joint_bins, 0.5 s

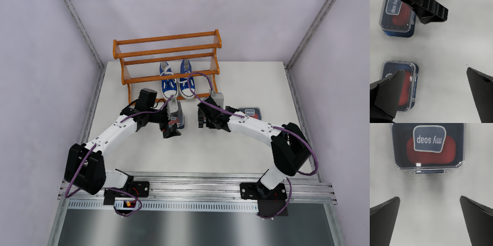R joints 44 95 63 -30 26 37, 305 -86 83, 61 -1 -79, 0 -100 1, 93. L joints -24 77 53 -23 46 38, 261 78 150, 14 -85 -51, -98 -18 2, 94. Camera -163 29 960, 47 2 -88, 2 -100 -1

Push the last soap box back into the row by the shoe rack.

129 124 135 122 128 128 254 128 128 128 128 128 128 254
